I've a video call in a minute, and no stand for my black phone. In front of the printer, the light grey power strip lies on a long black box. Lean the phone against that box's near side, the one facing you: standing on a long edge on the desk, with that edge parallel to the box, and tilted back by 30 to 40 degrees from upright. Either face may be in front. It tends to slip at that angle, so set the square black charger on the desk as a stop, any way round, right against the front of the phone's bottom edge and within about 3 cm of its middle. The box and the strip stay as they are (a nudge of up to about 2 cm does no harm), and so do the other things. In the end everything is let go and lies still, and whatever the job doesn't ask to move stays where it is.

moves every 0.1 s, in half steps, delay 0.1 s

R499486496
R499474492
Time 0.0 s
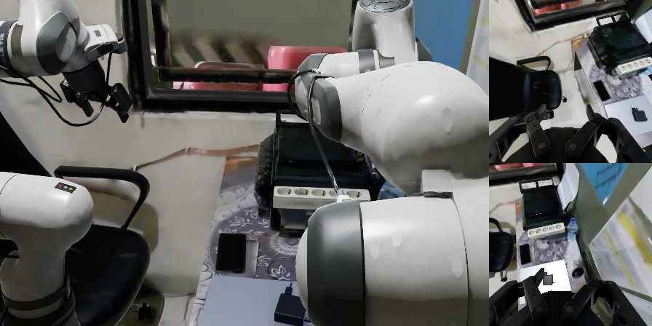C527 R563615469517589543594499466089e537564321 L424616519516589543593501464089e392564373

R497440482
R495408472
R496382462
R495366456
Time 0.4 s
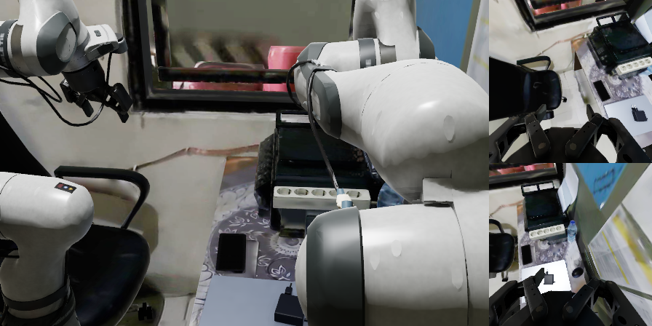C527 R562608468517588544594499465089e537565320 L424616519516589543593501464089e392564373

R496362454
R496364454
R497370456
R497376458494496501500
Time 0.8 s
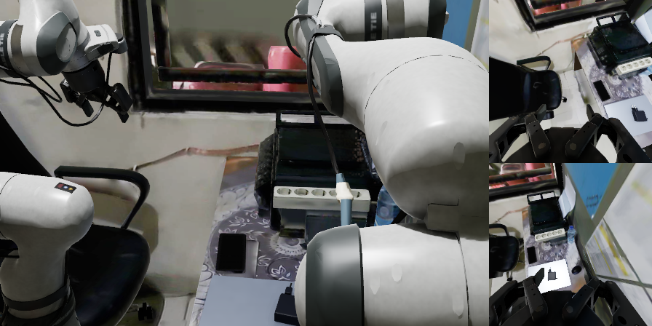C527 R561589462517588545594500465089e537568318 L424616519516589543593501464089e392564373

R500398465494496499500
R502420473494498499500
R504452485494498499500
R505476495492498499500
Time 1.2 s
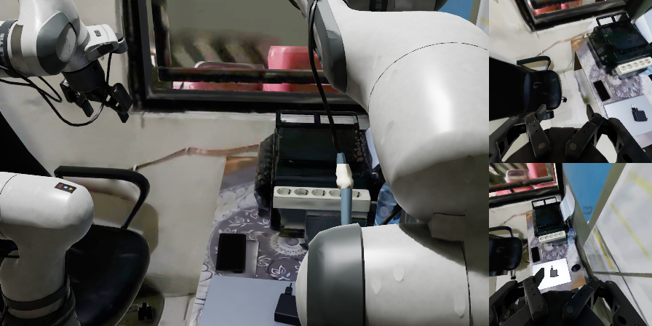C527 R560575457517587546594500465089e537568318 L424616519516589543593501464089e392564373

R506490499492498499500
R508494499492498499500
R508494499492498499500
R508492497494498499500
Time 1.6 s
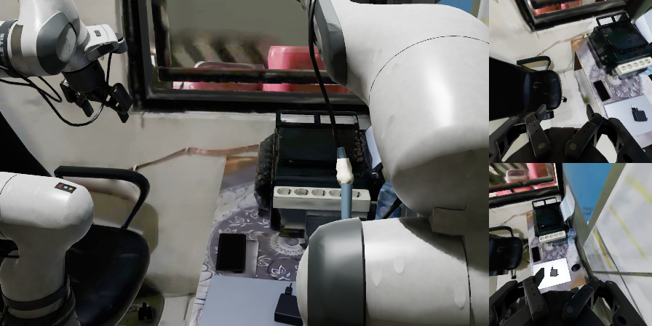C527 R560574457517588545594500465089e537567319 L424616519516589543593501464089e392564373

R506490497
R506494499
R504496499
R504500499
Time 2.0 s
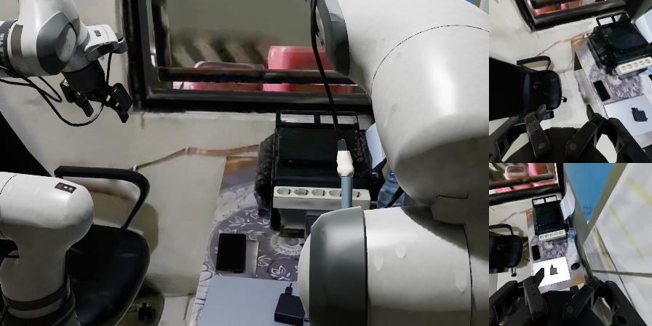C527 R561573457516588544594500466089e538565320 L424616519516589543593501464089e392564373

R504500499
R504500497
R504500497
hold
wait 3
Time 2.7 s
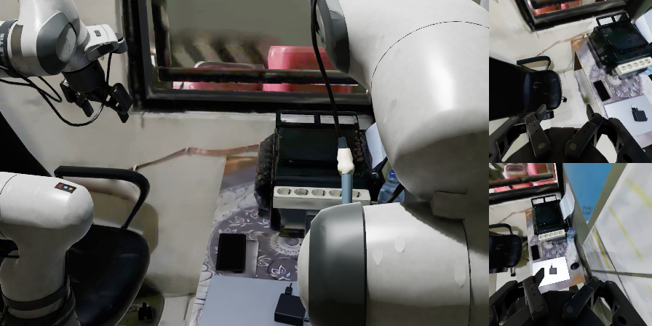C527 R561572457517589543594499466089e538565321 L424616519516589543593501464089e392564373

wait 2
Le500500500
L504502501498498498500e499496504
L509502503498496498500e497492509
L515504504495492497500e494486515
L525506506493488495500e491478522
L534508508491484493500e487470533
R500504500 L545508513489482494500e485464541
R500504500 L551506516489480494500e484456551
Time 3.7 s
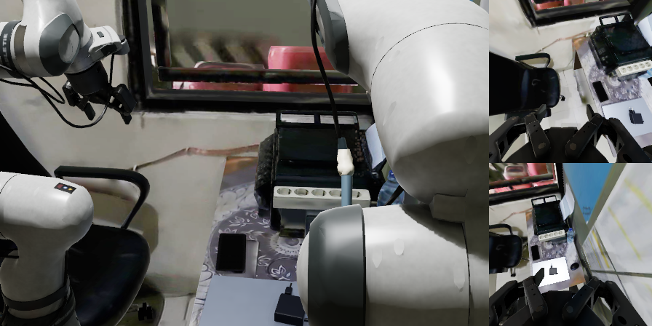C527 R561572456517589543594499466089e537565320 L426618519516590541595497469089e392563374

R500504500 L556506521487478494500e486450559
L561506522487474494500e489446567
L567508523485472494500e490442575
L573512524485470494500e493440580
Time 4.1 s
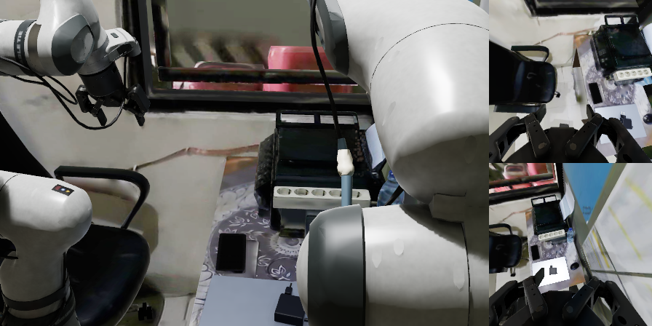C527 R561572456517589543594499466089e537565320 L433620519516592537598491480089e389558380

L579514523483468495500e498440585
L585518522483466495500e501440591
L590522519483464495500e508442594
L596526516483462497500e512444597
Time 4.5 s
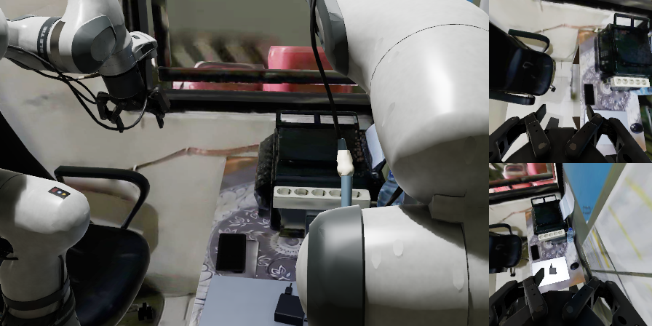C527 R561573456517589543594499466089e537565320 L444624520515594531599486497089e388551389

L602530513483462497500e519446600
L607532508484460499500e524448604
L610536504486460498500e530452605
L615540499486458500500e538456605
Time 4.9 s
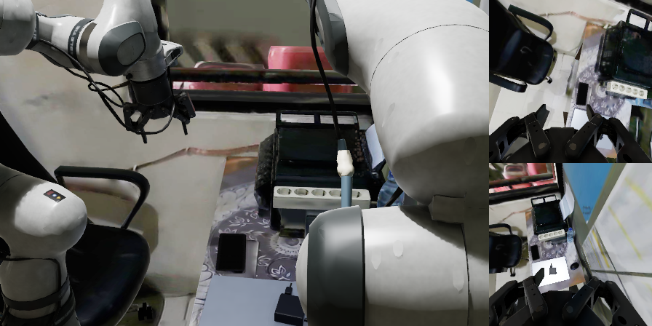C527 R561573456517589543594499466089e537565320 L457629519512596524597484517089e390545401

L619544494486458500500e546460604
L622546488488458502500e552466603
L623550481488458502500e560470601
L624554475490458502500e565476599
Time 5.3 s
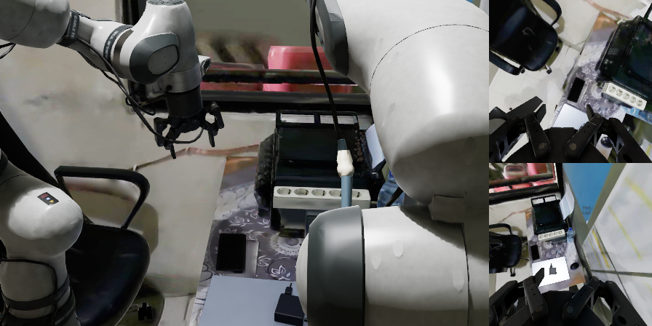C527 R561573456517589543594499466089e537565320 L473637515508598518591485538089e394540413

L623558469490458504500e571480594
L621562461490458504500e576486589
L618564456493458505500e581492584
L617566450495458505500e584496577
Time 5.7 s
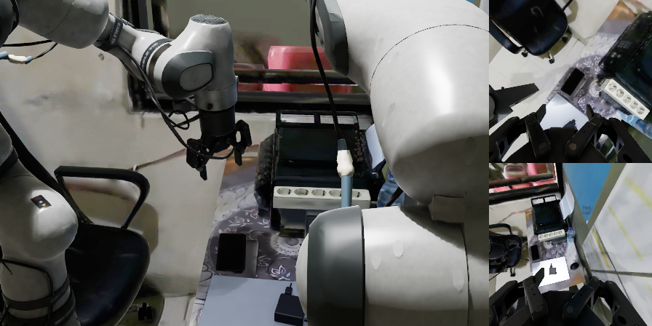C527 R561573456517589543594499466089e537565320 L489646508503599513582490557089e402537425

L612566445495460505500e585502571
L609568439497460505500e586506565
L603568436497462505500e587510558
L598568433499462506500e588514552
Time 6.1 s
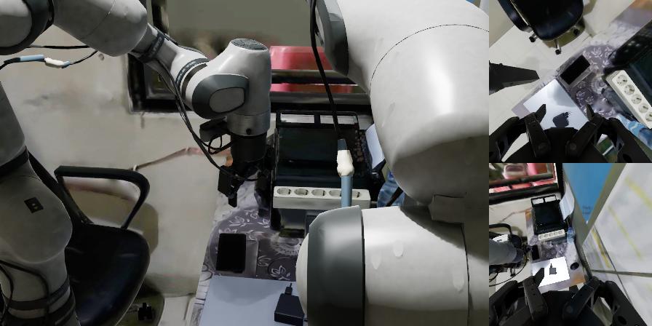C527 R561573456517589543594499466089e537565320 L503657497498600509569495573089e413537434

L592568432499464506500e587518546
L588566430501466506500e584520541
L579564430501468504500e581522535
L574562431501468504500e578524529
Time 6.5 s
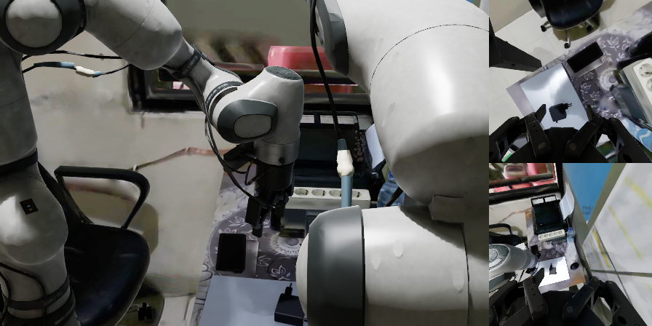C527 R561573456517589543594499466089e537565320 L513667484493600506555499584089e423539439

L566560432503470504500e573524522
L560556437503472506500e570526519
L553550442505476505500e563526514
L549546451505478503500e559524512
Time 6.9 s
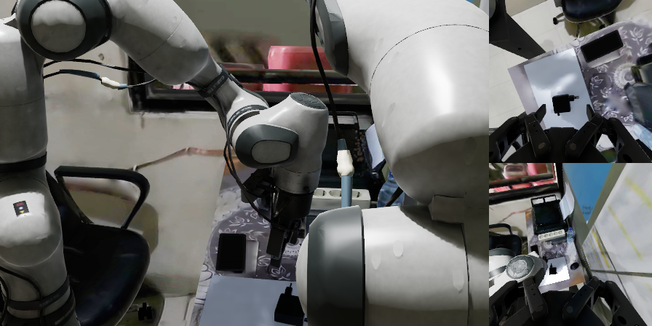C527 R561573456517589543594499466089e537565320 L521676472490599504542501591089e433542442

L542540459505480503500e550522510
L536534463504484501500e544520507
L533526470504486501500e535518504
L531518477504490499500e529514503
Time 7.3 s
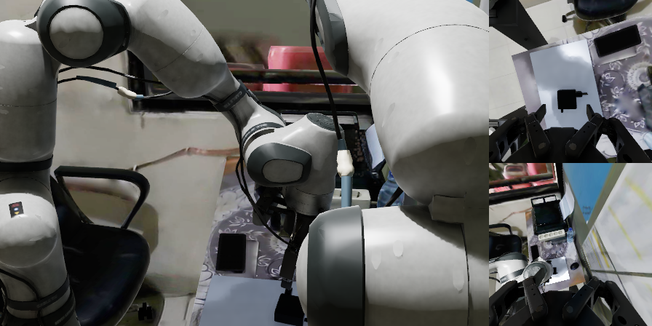C527 R561572456517589543594499466089e537565320 L524683464487599503533502594089e439545443

L526512485504494499500e521510503
L521504494e514508502
L518500501
L519498503
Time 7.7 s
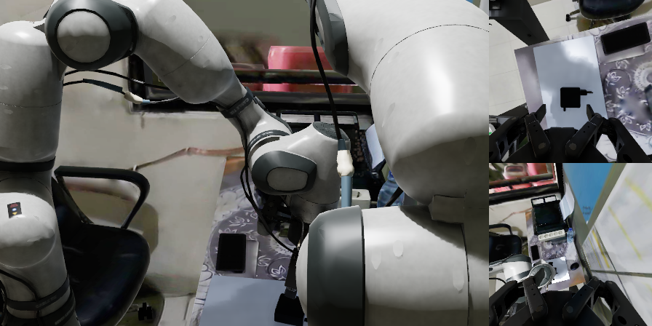C527 R561572456517589543594499466089e537565320 L525685461486599502530502595089e442546444

L517496503
L517498503
L514498502
L510500500
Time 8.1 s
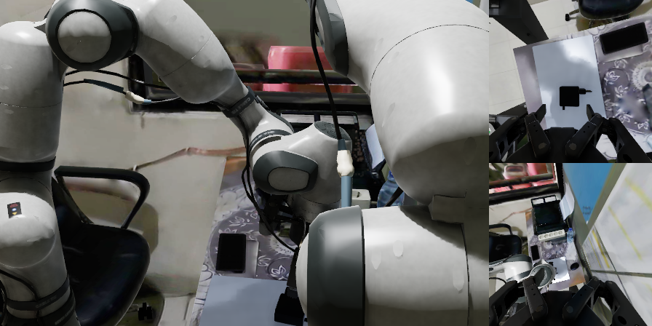C527 R561572456517589543594499466089e537565320 L527685462486599503529501596089e442546444

L506500499
L502502500
hold
hold
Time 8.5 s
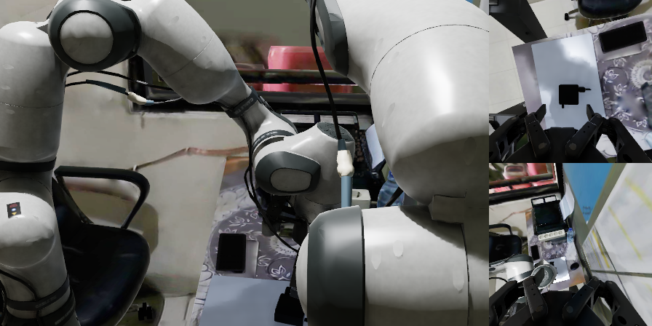C527 R561572456517589543594499466089e537565320 L528685462487599504529500596089e443546444

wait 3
L496516503
L494534503
L493554505
L489566506
L487566506
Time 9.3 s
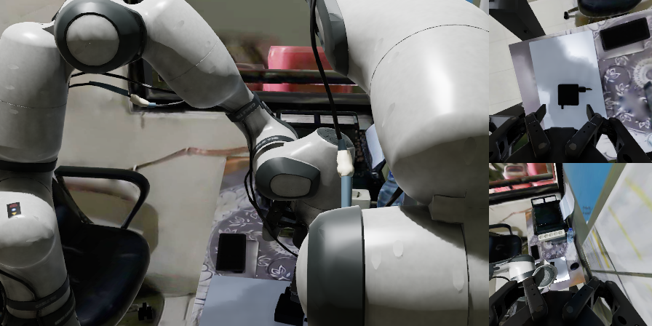C527 R561572456517589543594499466089e537565320 L528689462487599504530500595089e445548445

L485558507e532518495
L487540506e522510486
L488528502
L489520496
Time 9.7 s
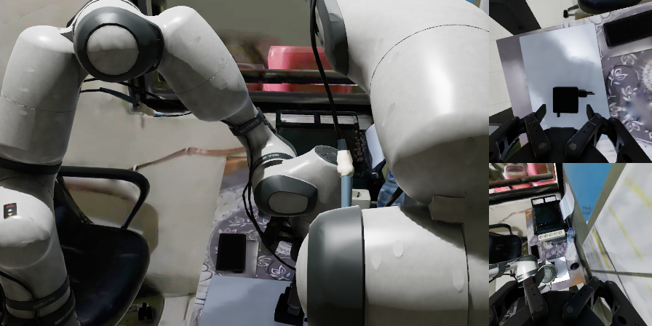C527 R561572456517589543594499466089e537565320 L527697463486599505529499596089e450551446

L489518496
L488518498
L488520498e511504482
L488518498e510502476
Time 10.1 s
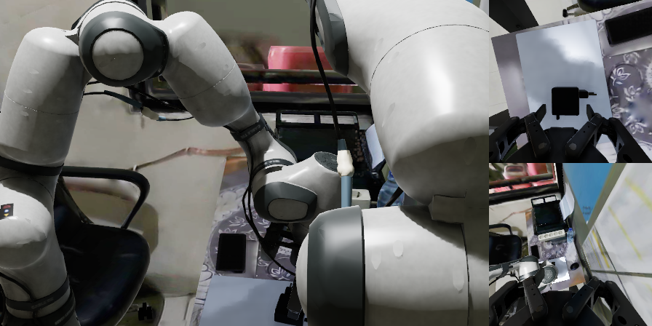C527 R561572456517589543594499466089e537565320 L527700463486599506529499596089e452552445

L489514496
L489512494
L489508496
L489504498
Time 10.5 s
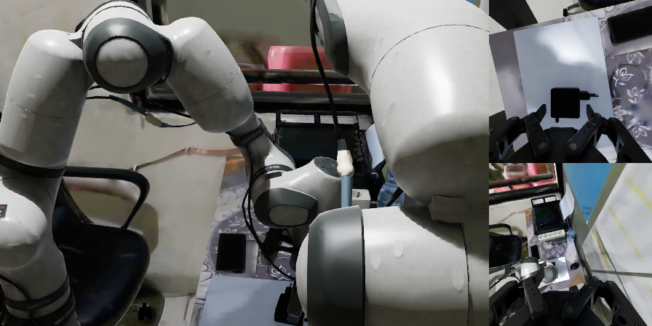C527 R561572456517589543594499466089e537565320 L527702463486599506529498596089e454553442

L488502498
L489500498
L489500498496500499460
L489500498496500499460
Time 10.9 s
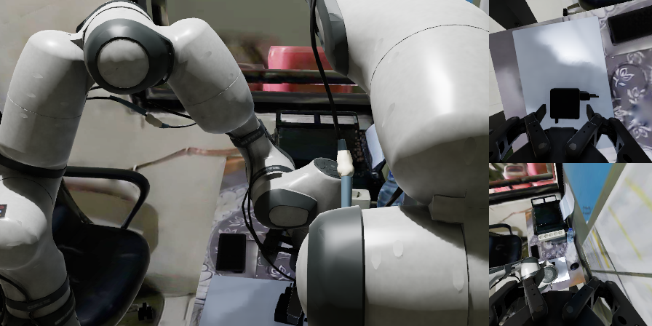C527 R561572456517589543594499466089e537565320 L527703463486599506529499596087e454553442

L489500498498500500460
L491498497498502500460
L495496497500502500460
L495496497500500500460
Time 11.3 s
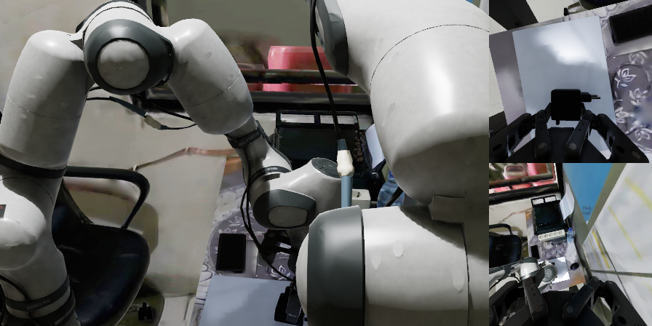C527 R561572456517589543594499466089e537565320 L526703463486599504529500596065e454553442

L495496497500500500460
L495496497
L496496499
L498496498
